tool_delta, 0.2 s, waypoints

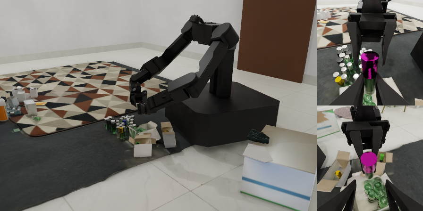R -118 651 1786, 25 38 -89, -96 1 -26, 49. L -103 653 1748, -32 29 90, 94 0 34, 17. Camera 879, 0 34 94, 100 0 0

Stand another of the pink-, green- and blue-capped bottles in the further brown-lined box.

R486503519504507499501 L499498501501506500494
